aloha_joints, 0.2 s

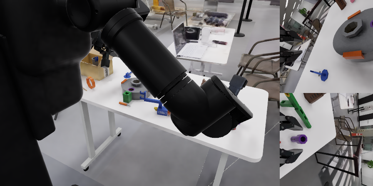R joints 1 -53 22 -85 -65 2 -23, 498 -491 95, 83 -24 -50, -28 -96 0, 51. L joints -81 48 -117 -92 -57 11 -15, 582 162 167, 73 -37 -58, 8 89 -46, 23. Camera -345 -555 631, 70 48 -52, 56 -83 -1
[-1.420, 0.842, -2.034, -1.613, -0.987, 0.189, -0.267, 0.21, 0.010, -0.927, 0.384, -1.478, -1.134, 0.038, -0.406, 0.47]

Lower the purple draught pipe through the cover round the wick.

[-1.420, 0.842, -2.034, -1.613, -0.987, 0.189, -0.267, 0.21, 0.003, -0.922, 0.386, -1.472, -1.133, 0.043, -0.403, 0.47]
